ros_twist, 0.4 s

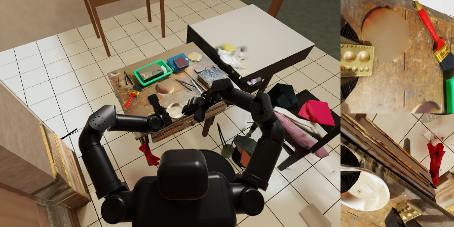R 551 -71 37, 20 54 -82, 28 77 57, 6. L 541 113 18, 54 26 -80, 43 -90 0, 53. Camera -137 38 1029, 57 -2 -82, -5 -100 -1

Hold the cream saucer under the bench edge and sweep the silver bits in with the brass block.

right_twist: {linear: {x: 0.031, y: 0.006, z: -0.001}, angular: {x: 0.01, y: 0.00, z: -0.11}}
right_gripper: {position: 0.000}
left_twist: {linear: {x: 0.000, y: 0.000, z: 0.000}, angular: {x: 0.00, y: 0.00, z: 0.00}}
left_gripper: {position: 0.013}
